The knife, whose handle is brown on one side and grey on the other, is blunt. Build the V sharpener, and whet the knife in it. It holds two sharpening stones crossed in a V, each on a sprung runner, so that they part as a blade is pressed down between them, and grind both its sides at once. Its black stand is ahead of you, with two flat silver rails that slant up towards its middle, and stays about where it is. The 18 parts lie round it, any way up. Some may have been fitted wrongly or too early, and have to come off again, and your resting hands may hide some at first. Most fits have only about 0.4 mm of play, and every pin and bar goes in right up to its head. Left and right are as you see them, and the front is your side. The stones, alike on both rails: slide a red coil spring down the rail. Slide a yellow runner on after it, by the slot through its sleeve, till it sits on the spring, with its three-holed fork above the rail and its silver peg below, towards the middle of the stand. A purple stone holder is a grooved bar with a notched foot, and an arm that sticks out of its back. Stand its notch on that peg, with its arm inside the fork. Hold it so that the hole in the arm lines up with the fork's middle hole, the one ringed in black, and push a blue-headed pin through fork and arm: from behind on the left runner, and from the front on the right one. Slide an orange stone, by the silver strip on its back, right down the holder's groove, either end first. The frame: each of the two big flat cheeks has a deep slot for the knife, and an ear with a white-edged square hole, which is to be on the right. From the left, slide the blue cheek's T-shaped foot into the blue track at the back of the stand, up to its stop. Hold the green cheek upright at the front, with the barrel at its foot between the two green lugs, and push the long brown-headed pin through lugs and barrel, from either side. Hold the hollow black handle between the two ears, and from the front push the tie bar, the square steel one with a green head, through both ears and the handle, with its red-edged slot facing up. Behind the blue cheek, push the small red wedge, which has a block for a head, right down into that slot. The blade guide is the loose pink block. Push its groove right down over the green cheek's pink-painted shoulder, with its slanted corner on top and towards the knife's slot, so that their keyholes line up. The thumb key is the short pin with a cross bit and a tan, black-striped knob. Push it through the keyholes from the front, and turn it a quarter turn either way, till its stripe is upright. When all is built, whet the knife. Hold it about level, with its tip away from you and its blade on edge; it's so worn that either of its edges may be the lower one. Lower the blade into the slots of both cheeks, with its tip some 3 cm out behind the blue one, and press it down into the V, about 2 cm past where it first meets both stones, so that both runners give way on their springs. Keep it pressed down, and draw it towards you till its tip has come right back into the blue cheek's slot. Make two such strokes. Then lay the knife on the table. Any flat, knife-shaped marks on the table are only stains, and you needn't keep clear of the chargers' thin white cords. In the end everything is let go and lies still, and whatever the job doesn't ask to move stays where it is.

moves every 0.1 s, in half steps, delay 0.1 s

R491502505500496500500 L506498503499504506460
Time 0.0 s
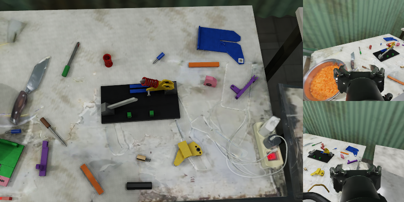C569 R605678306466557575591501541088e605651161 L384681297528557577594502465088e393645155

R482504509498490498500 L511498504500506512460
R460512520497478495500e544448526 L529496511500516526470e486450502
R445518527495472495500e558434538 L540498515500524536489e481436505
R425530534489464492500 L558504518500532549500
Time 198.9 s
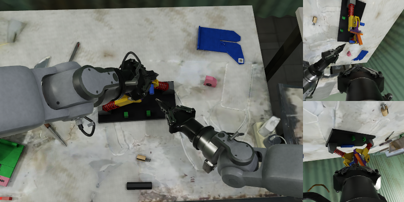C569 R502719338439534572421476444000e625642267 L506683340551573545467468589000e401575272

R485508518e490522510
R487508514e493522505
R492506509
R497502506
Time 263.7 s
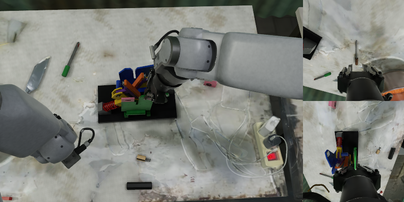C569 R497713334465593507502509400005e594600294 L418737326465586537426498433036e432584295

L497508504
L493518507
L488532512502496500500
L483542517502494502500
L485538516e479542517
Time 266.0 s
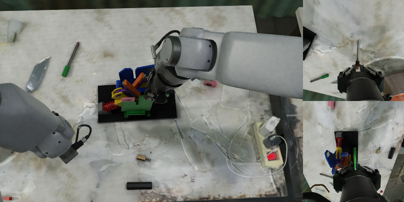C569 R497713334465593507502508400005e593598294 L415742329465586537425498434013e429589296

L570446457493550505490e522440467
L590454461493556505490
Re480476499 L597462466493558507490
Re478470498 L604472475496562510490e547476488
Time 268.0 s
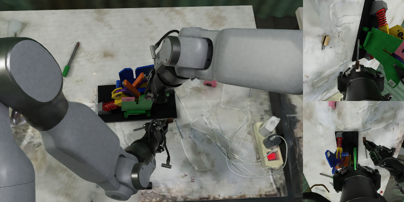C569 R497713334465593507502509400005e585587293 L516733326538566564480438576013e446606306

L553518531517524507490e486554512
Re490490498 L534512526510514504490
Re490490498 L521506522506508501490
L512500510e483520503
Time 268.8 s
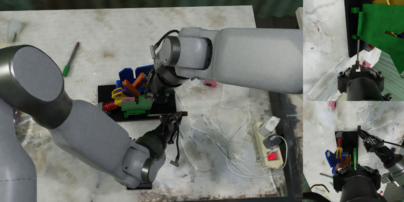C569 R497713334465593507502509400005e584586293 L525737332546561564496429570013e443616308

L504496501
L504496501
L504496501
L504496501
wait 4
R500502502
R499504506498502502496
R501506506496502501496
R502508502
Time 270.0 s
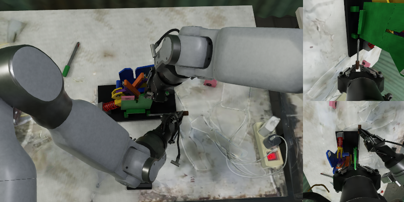C569 R497713335464593507501508400005e584586293 L526737332546561564496429570013e443616308

R502508500
R504506499
R504506499498500498496
R502506498499500496497
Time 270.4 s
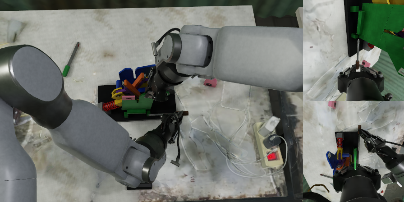C569 R497714336465593506501507400005e583587293 L526737332546561564496429570013e443616308

R498506498497498493497
R494506499497500491497
R492508499499500492496
R490508498499500492497
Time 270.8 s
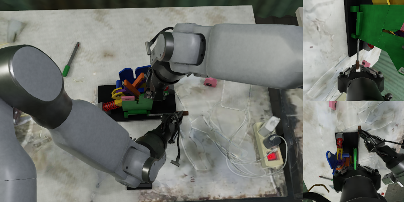C569 R496714336469595506502506400005e580586295 L526737332546561564496429570013e443616308

R492508501497500493497
R493508503
R497508504496500497497e479496506
R498508502494500497497e477496506
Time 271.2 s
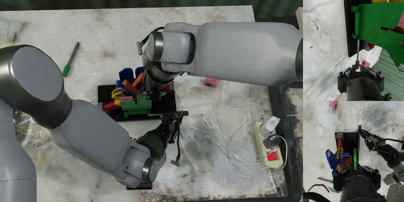C569 R495716336472596504502505400005e575586296 L526737332546561564496429570013e443616308

hold
hold
hold
hold
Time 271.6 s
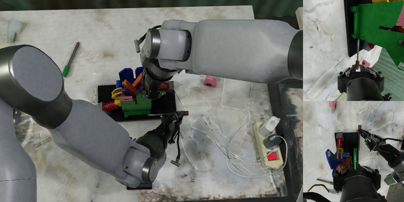C569 R495716337473596503502504400005e573586297 L526737332546561564496429570013e443616308

R500502498498502500496
R498502498
hold
hold
hold
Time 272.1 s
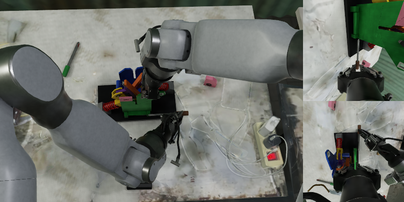C569 R495717336473596502501503400005e573586297 L526737332546561564496429570013e443617308

hold
L505508505
L510514510
L519526517502498500490e481556505
L527534521e475574506
L513532516
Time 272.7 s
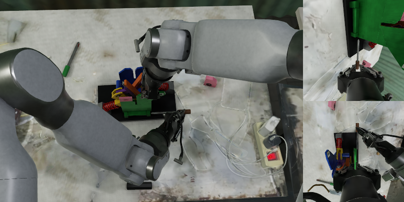C569 R495717336474596502501503400005e573586297 L529740334546561565497428570013e441621308

L502520514
L497510508e478528498
L495508503e478524498
L498504500
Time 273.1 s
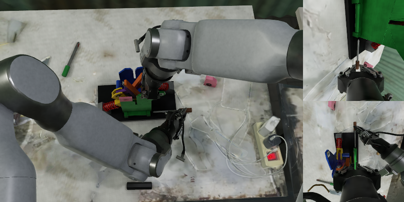C569 R495717336474596502501503400005e573586297 L529743336546561565496428570013e438628309

hold
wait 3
L496502501
L494502501e465532494
L492502501e455538492
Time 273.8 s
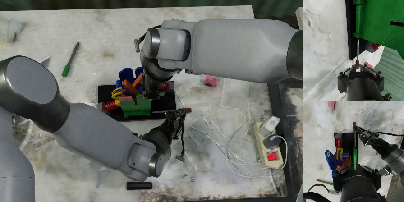C569 R495717336474596502501503400005e573586297 L529743337546560565496428569013e436629308

L490504496
L493500495
L492500497
L490502496e479516494
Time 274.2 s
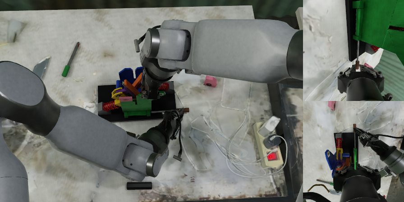C569 R495717336474596502501503400005e573586297 L527743337545561565495428570013e430633307

L490500498e477516494
L488502498
L490500500
L488502500
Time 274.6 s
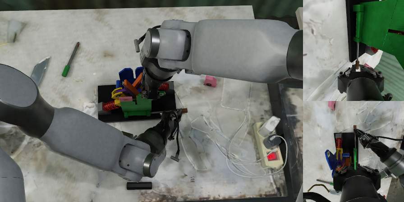C569 R495717336474596502501503400005e573586297 L526743336546561565495428570013e426635306

L488502500
L486502500
L486502500
L488500500
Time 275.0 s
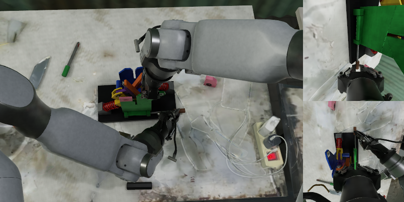C569 R495717336474596502501503400005e573586297 L524743336546561565495428570014e425634306

L488500500e489506496
L490500500e487506496
L494500499
hold
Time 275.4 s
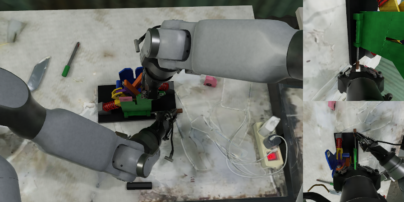C569 R495717336474596502501503400005e573586297 L522743336546561565496428570014e423635305

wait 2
L492502501
L484504501
L478504500
L474502500
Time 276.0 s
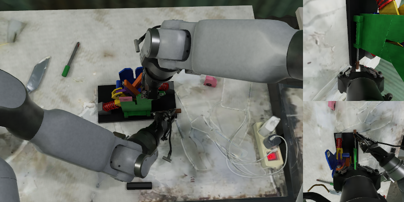C569 R495717336474596502501503400005e573586297 L521743336546560565495428570014e421634305

L472502499
L472502499
L471502501
L473502502
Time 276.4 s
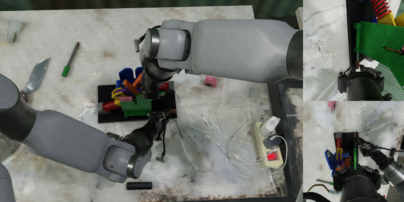C569 R495717336474596502501503400005e573586297 L517743336546560565495428570014e418633304

L481504503
L489504502
L493502503
L493502503
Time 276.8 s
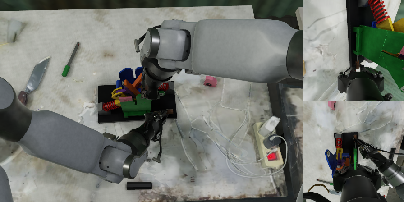C569 R495717336473596502501503400005e573586297 L514743336546560565495428570014e417632304

L493502503
L493502503
L493502503
L493502503
L496502501
L496502501
L496502501
L498502502
L498502502
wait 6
L490502500
L484502501
L475502502
L471502501
